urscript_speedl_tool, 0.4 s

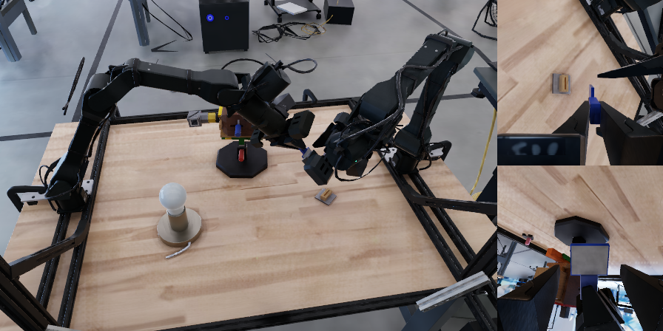R 151 556 634, -52 69 51, -53 20 -82, 51. L 125 547 647, 73 68 0, 58 -62 -53, 8. Camera 726, 0 69 73, 100 0 0

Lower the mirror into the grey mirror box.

speedl(in_tool([0.000, 0.001, -0.050, 0.00, 0.00, 0.01]), a=5) # right
rq_move(90) # right
speedl(in_tool([0.000, 0.000, 0.000, 0.00, 0.00, 0.00]), a=5) # left
rq_move(255) # left
